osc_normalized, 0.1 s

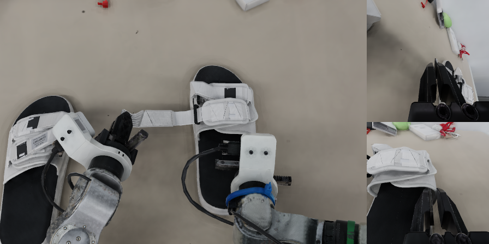R 352 -106 35, 91 -18 -37, -17 -98 6, 8. L 394 96 69, 90 -21 -38, 16 -65 75, 2. Camera 83 28 661, 45 -4 -89, -8 -100 0

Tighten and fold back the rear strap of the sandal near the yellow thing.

[0.000, 0.000, 0.000, 0.000, 0.000, 0.000, 1.00, -0.005, 0.018, -0.002, 0.000, 0.000, 0.000, 1.00]
